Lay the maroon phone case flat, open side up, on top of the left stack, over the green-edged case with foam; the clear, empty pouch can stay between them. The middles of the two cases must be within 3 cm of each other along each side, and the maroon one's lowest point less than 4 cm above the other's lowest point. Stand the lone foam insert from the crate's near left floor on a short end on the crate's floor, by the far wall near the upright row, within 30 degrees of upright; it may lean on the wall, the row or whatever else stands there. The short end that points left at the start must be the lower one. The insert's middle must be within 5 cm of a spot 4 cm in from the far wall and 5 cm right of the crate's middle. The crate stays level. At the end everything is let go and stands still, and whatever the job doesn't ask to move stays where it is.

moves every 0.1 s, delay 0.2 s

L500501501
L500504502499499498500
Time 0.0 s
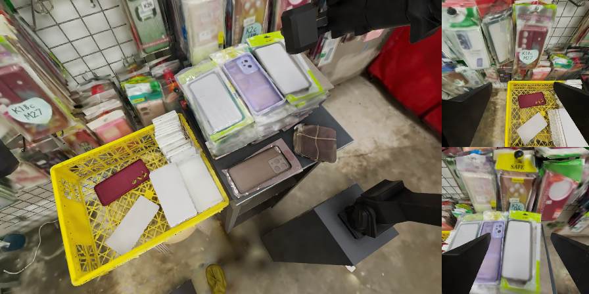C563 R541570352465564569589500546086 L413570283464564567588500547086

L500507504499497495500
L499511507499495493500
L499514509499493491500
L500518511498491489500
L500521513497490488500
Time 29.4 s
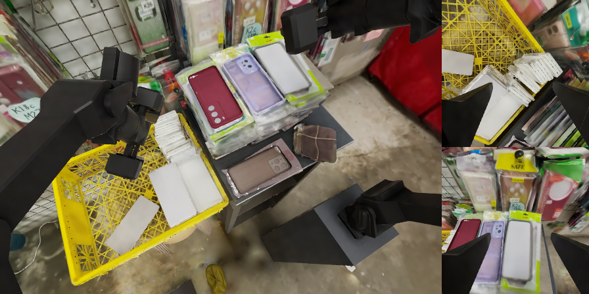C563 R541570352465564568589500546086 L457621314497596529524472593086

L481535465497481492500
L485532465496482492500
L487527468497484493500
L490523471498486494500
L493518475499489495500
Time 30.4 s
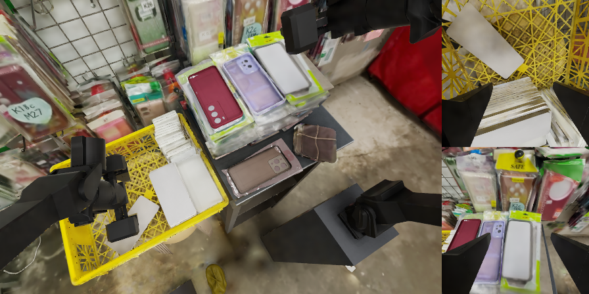C563 R541570352465564568589500546086 L445645288504598522471480594086

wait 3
L500501500500497499500
L501507500499491496500
L501515499497484493500
L501522498495477491500
L502523497495473490500
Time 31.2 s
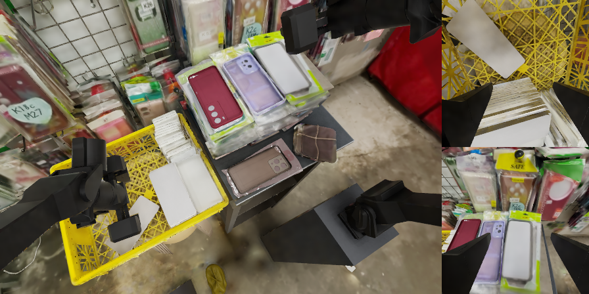C563 R541570352465564568589500546086 L445647288505598521464482591086

L502524496494472490500
L502523496495475490500
L502518496495480492500
L501511498497487495500
L501505500499494498500
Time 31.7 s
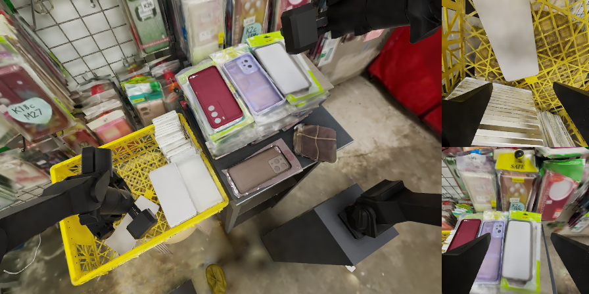C563 R541570352465564568589500546086 L446658286511598516426497568086

hold
hold
hold
hold
hold
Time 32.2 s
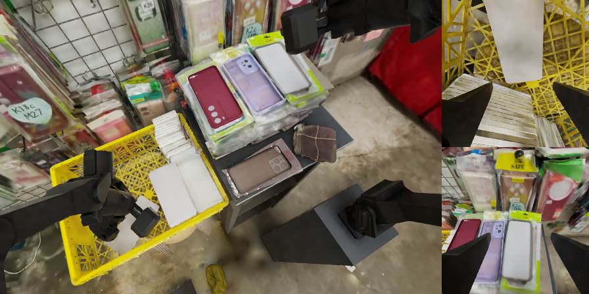C563 R541570352465564568589500546086 L446660285513598515421500562086

L499501501
L498502502
L498502503
L499502503
L500504500
L500505500
L500505500
L500504501
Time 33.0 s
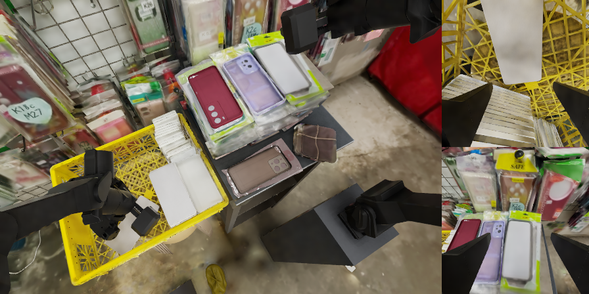C563 R541570352465564568589500546086 L445661286513598516421500561086

L500505500
L499505499
L500505499
L500504500
L500504500
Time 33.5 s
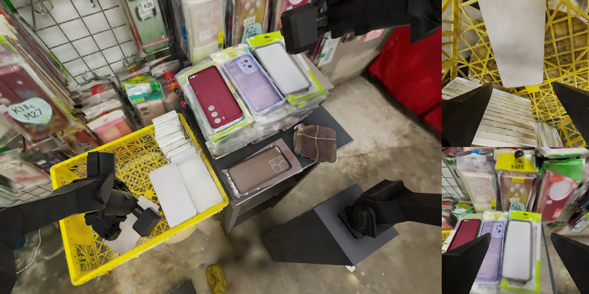C563 R541570352465564568589500546086 L445664286513598515421500561086

L500505500
L501505500
L500505500
L500504500
L500505499
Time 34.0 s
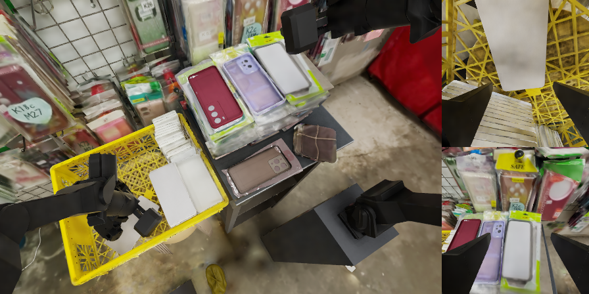C563 R541570352465564568589500546086 L445666286513598516421500561086

L500505500
L500505500
L500504500
L500504500
L500504500
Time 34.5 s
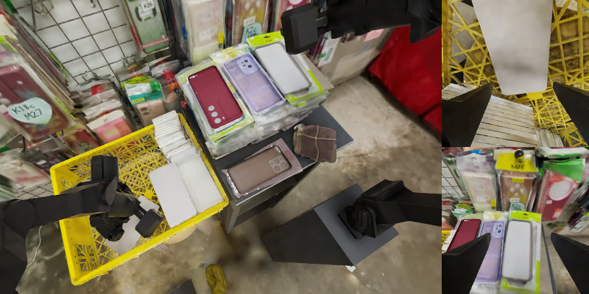C563 R541570352465564568589500546086 L445668286513598515421500561086

L500505500
L500505500
L500505499
L501505500
L500505500
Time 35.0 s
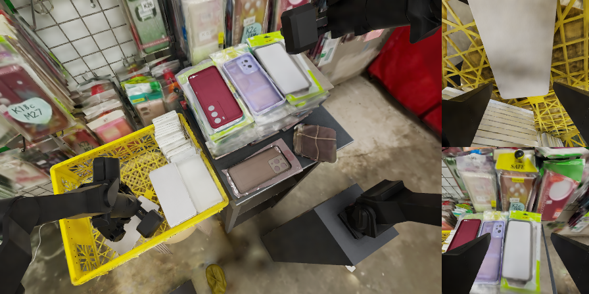C563 R541570352465564568589500546086 L445670286513598515421500561086

L500505500
L500500500
L500500500
L501500500
L501499500
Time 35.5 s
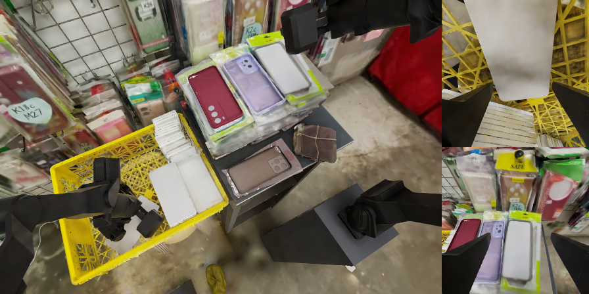C563 R541570352465564568589500546086 L445671286512598516421500561084

L501499499
hold
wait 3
L500499500501500500494
L500499500501500500494
L500500500500500500488
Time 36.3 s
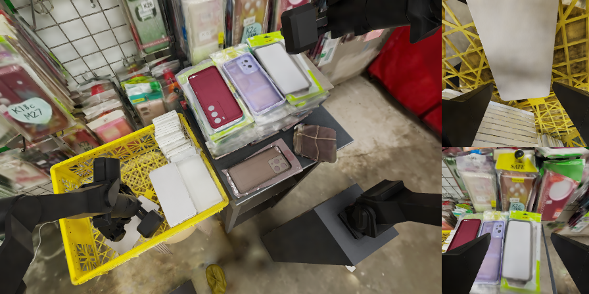C563 R541570352465564568589500546086 L445671286513598516421500562083

L500500500500500500489
L500501500500500500491
L500501500500500500494
L500500501500500500495
L499499501500500500495
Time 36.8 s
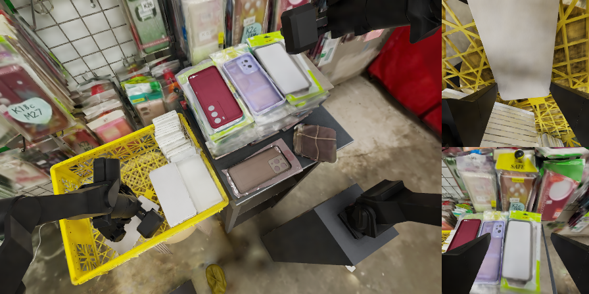C563 R541570352465564568589500546086 L446671286513598516421500562070

L500500500500500500495
L500498499500502500506
L499494498500503500500
L498495497500509501500
L497497499500514501500
L497499499500517501500
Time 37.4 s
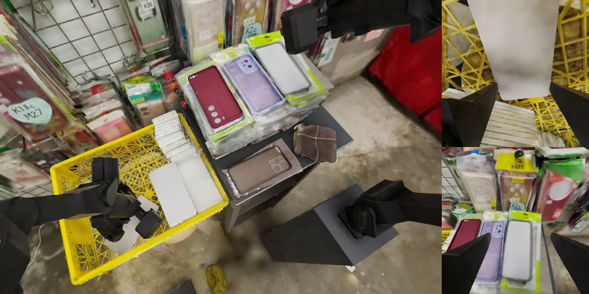C563 R541570352465564568589500546086 L445670286513598515423500564070

L497500499500518500500
L497500498500518500500
L497500498500517500500
L498502499500513500500
L498503500500508500500
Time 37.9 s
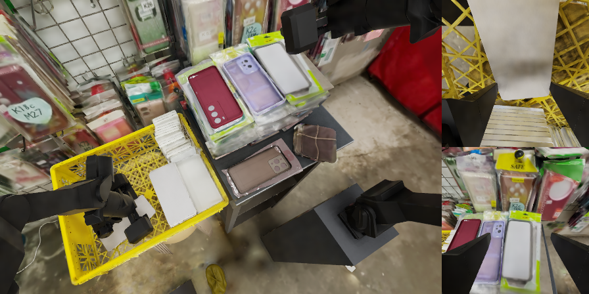C563 R541570352465564568589500546086 L444669285517598511445500584070

L499502500500503500516
L500501500500501500516
L500500500500500500509
hold
hold
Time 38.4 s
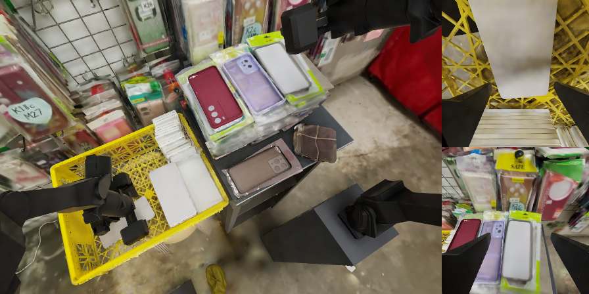C563 R541570352465564568589500546086 L444670285518598509454500589087

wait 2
L501500500497500505500
L502501500494500508500
L501501501492499512500
L501501500491499514500
L502499500491500515500
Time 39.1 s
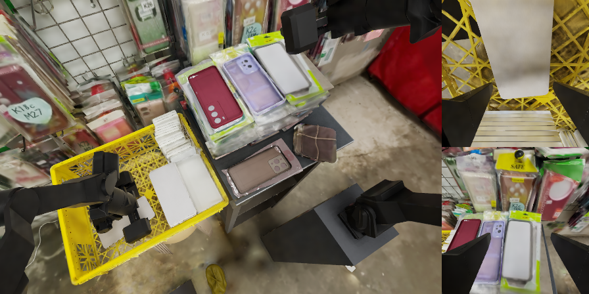C563 R541570352465564568589500546086 L444670285511599504454501589086

L501497500492500515500
L501495501494500514500
L501493501495500512500
L502492501498500507500
L502491501
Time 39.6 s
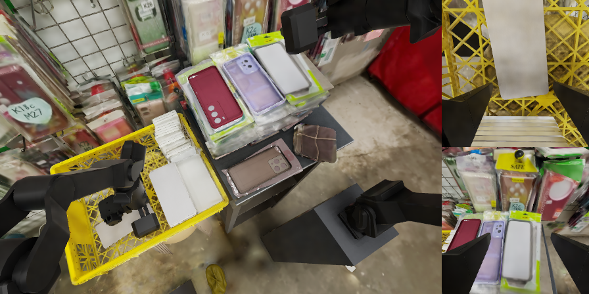C563 R541570352465564568589500546086 L444668285486599492454501589086

L500494499
L500498500
hold
hold
hold
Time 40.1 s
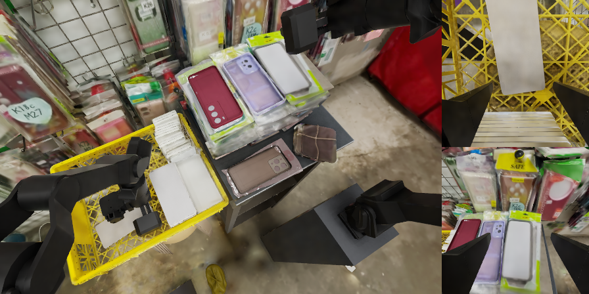C563 R541570352465564568589500546086 L445666285482598491454500589086

L498502500500498499500
L498504500500496498500
L498505500500495497500
L499504501501496498500
L500504500501496498500
L500504500501496498500
L501505500500496497500
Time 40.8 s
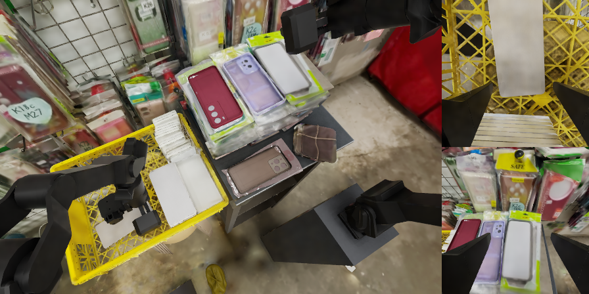C563 R541570352465564568589500546086 L444667285485598490448501586086

L501505500500496498500
L501503500501497499500
L500504499
L500504500
L500505500
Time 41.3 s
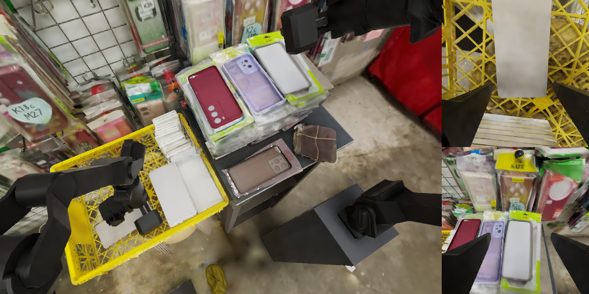C563 R541570352465564568589500546086 L444669285489599491443501582086

L500505500
L501504499
L501504500
L500505500
L500500500
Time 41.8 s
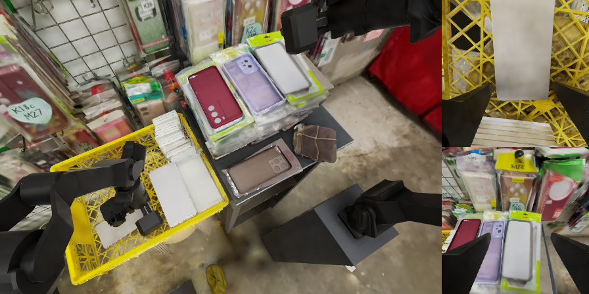C563 R541570352465564568589500546086 L444671285489599491443501582086

L500500500
L500500500
hold
hold
L501500500500500500494
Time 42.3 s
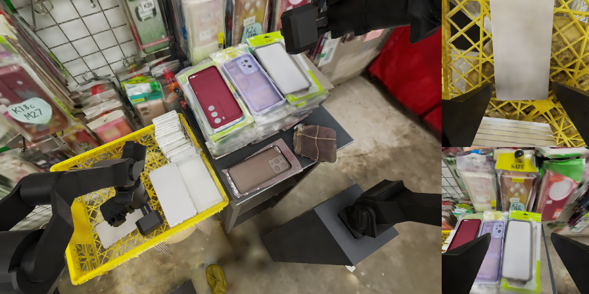C563 R541570352465564568589500546086 L444671285488599491443501582085

L501500501501500500494
L501501499500500500488
L500501499500500500488
L500500501500500500494
L500500500500500500494
L499500500500500500494
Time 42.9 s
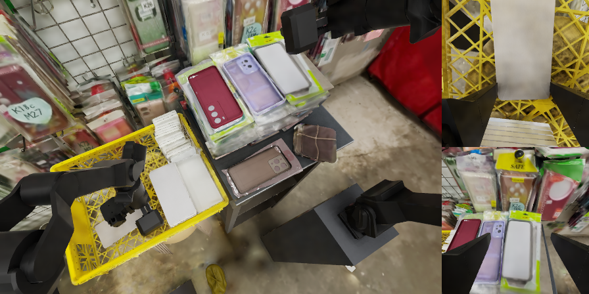C563 R541570352465564568589500546086 L444671285488599492443500582070

L500500500500500500494
L499492500500500500495
L497483500500500500495
L496473502500500500495
L494469503500500500505
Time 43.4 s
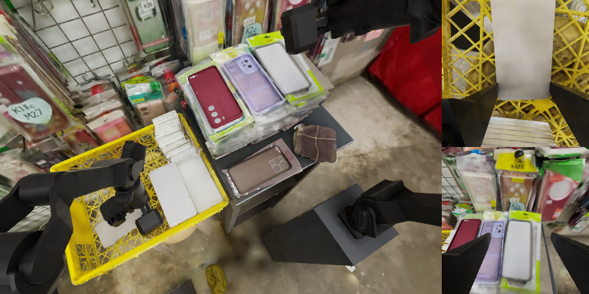C563 R541570352465564568589500546086 L444669286488599491443500582068

L495471501
L496475500
L498486500
L500494501
L500499501
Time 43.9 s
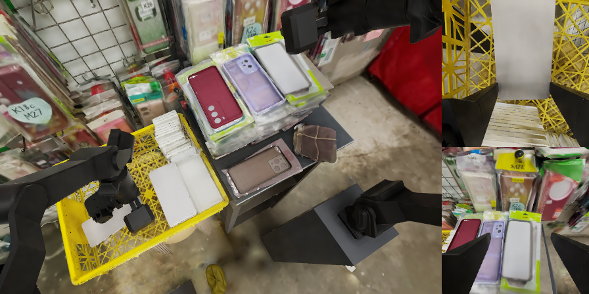C563 R541570352465564568589500546086 L442657286489599490443501582068

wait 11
L500495504503498500500
L499490510507495500500
L498483518511492500500
L498478521513491499500
L498476523515490499500
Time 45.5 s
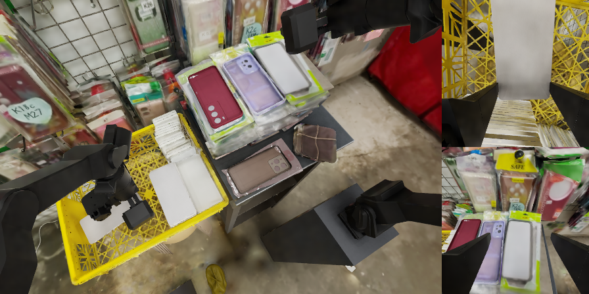C563 R541570352465564568589500546086 L441653289489599497440496580068

L498475524516489498500
L498478524516488497500
L497483523516489497500
L497489520514491498500
L497494515511492497500
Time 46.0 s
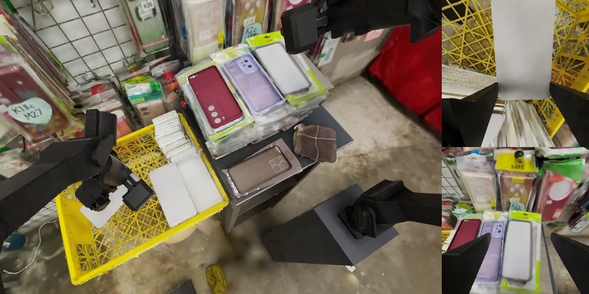C563 R541570352465564568589500546086 L440642300489597521426478564068

L497495514510493497500
L499497509507496498500
L498497508507496498500
L498496511508495498500
L498493514510493497500
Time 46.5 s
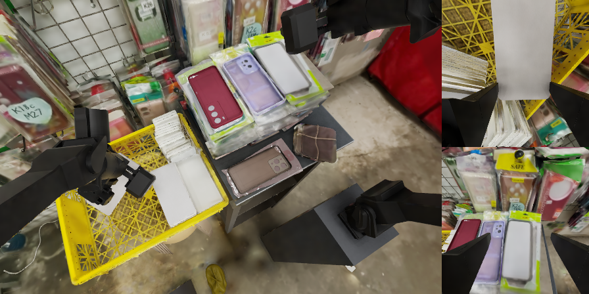C563 R541570352465564568589500546086 L439639308490592537418471550068

L498496508507495498500
L499496508507496497500
L499496511509495497500
L497492514511494497500
L497494513512494495500
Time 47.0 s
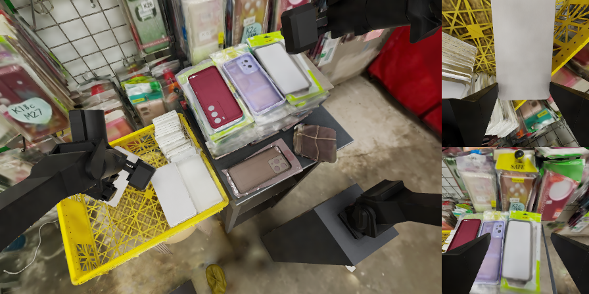C563 R541570352465564568589500546086 L438637313489587549413468538068

L497495514512494495500
L499496512511495495500
L499497510510495495500
L499497510511495495500
L498497509510495495500
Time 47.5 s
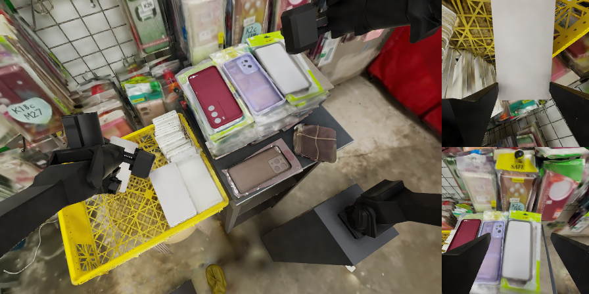C563 R541570352465564568589500546086 L437634320489576564408469522068

L498496510512494494500
L498492511515494493500
L499495509515495493500
L499497507512496495500
L499499505509497495500
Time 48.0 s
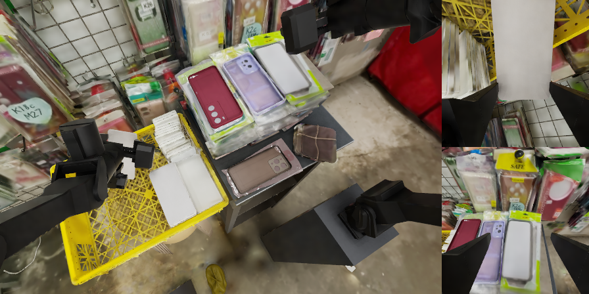C563 R541570352465564568589500546086 L436632325489561578403475506068

L500499504507498496500
L500502503507498496500
L502503504508498495500
L501503504509498495500
L501503503508498495500
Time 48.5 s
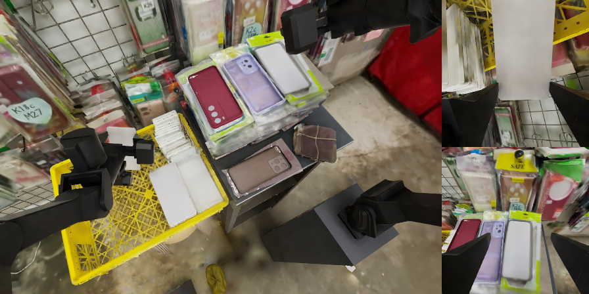C563 R541570352465564568589500546086 L436631328489549586402482498068

L501504502508498495500
L502505501508498495500
L501506500509498495500
L501503499506499497500
L501502499506500497500
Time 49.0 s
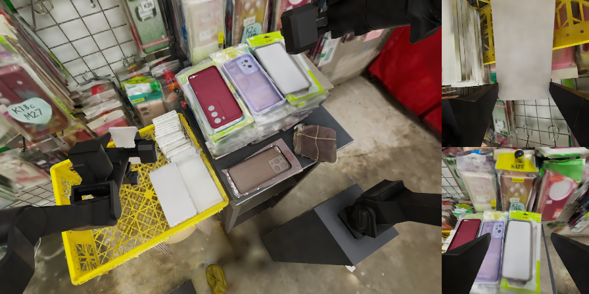C563 R541570352465564568589500546086 L437633329489536593401491492068

L502502498507499496500
L502503498505499497500
hold
hold
hold
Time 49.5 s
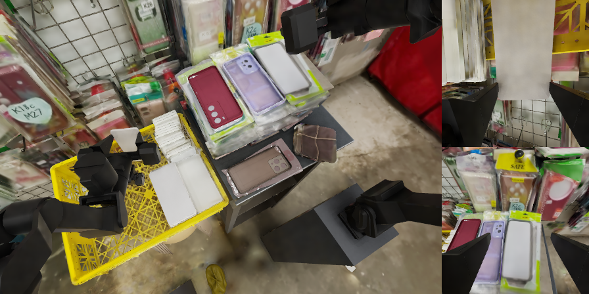C563 R541570352465564568589500546086 L438633329490527596401498490068

hold
L500502501
L500503502499501500500
L501504503
L500502502
L500503502499501499500
L500503502
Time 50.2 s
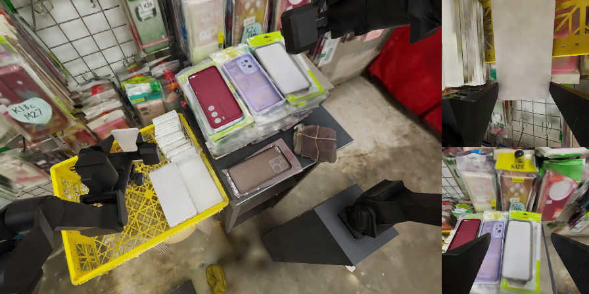C563 R541570352465564568589500546086 L437635329490528595401498490068

L501503503
L501504502
L500503501
L500505500
L501504500
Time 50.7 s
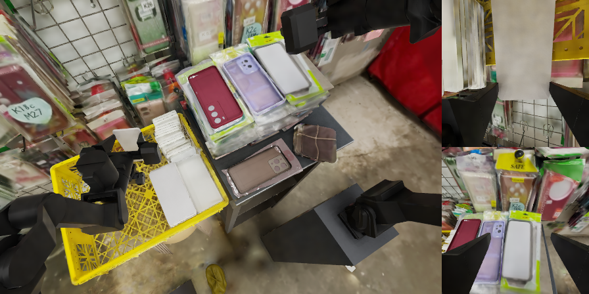C563 R541570352465564568589500546086 L438636330491529595400498491068

L500504500
L500504500
L500500500
L500500500
hold
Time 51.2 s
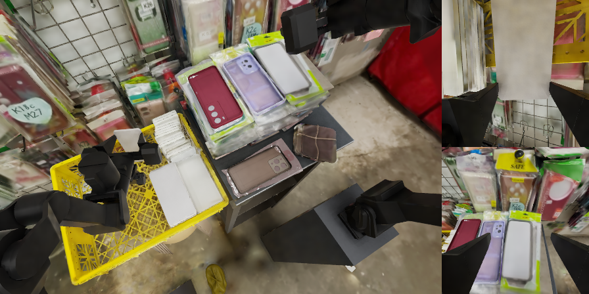C563 R541570352465564568589500546086 L438637331491528596400498491068

hold
hold
L500501500501500500518
L500500500501500500518
L500502499500500500511
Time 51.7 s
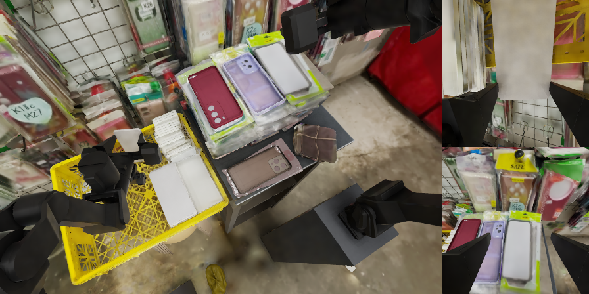C563 R541570352465564568589500546086 L438637330491528595400498491071

hold
hold
hold
hold
L499496497
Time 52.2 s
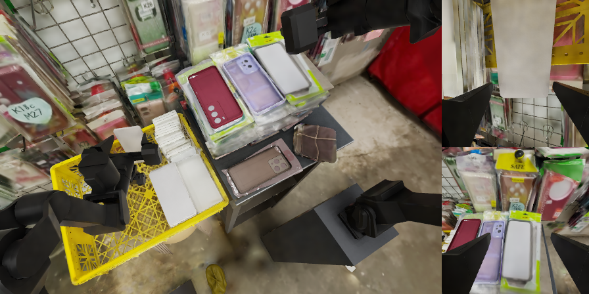C563 R541570352465564568589500546086 L437638330491528595400498491085

L499491495
L498485491498500500500
L497480489496500500500
L494476484493500500500
L494472480492500499500
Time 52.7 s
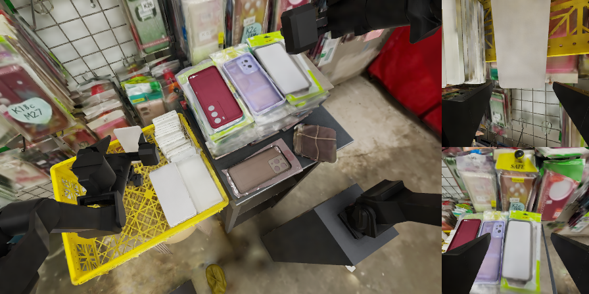C563 R541570352465564568589500546086 L437633328491530595400498491085

L494472476491500499500
L494474473490500499500
L496480475491500499500
L497485479493500498500
L500494488497500499500
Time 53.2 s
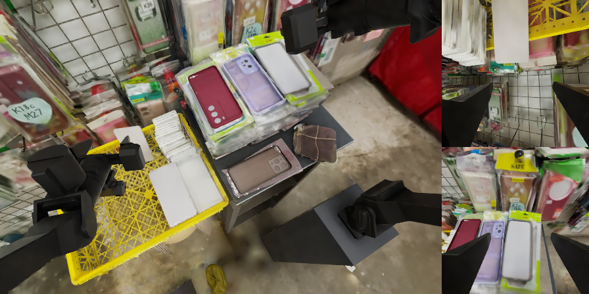C563 R541570352465564568589500546086 L434620317491543590400499490085

L500498496
hold
hold
hold
hold
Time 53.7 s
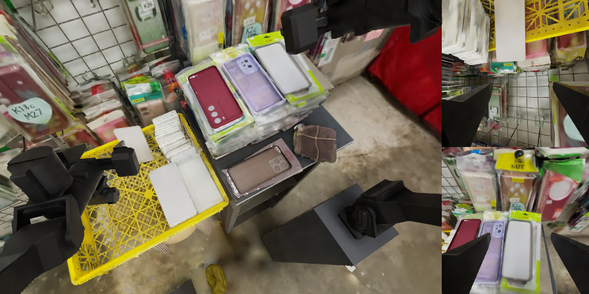C563 R541570352465564568589500546086 L433617313492547588400500491085

hold
hold
hold
hold
hold
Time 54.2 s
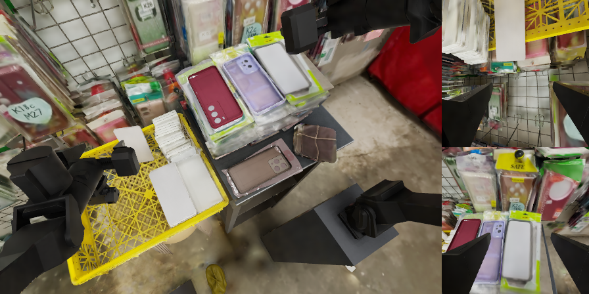C563 R541570352465564568589500546086 L433617313492547588400500491085

hold
hold
hold
hold
hold
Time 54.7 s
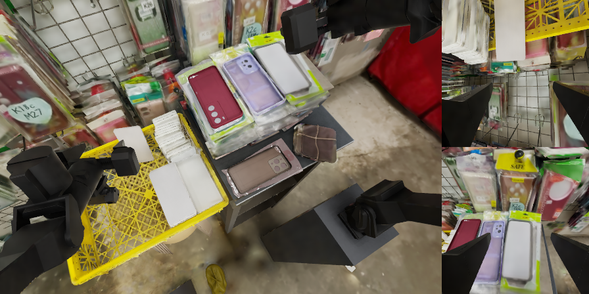C563 R541570352465564568589500546086 L433617313492547588400500491085

done
